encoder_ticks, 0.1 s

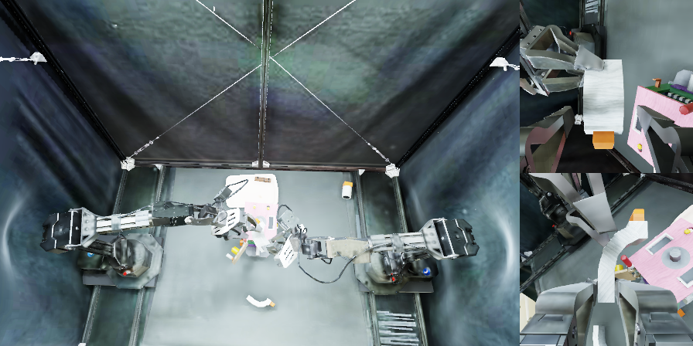R joints 3 -15 24 -24 32 64, 14 -23 282, 17 77 -62, 75 -51 -42, 16. L joints 13 -15 22 -22 30 -67, 49 22 295, -2 -81 -59, -6 59 -81, 64. Camera -212 12 1254, 44 -1 -90, 2 -100 2
2087,1878,2319,1772,2410,2776,16,2194,1881,2298,1799,2391,1283,64

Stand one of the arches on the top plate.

2087,1878,2319,1772,2410,2776,0,2184,1905,2280,1788,2373,1300,65
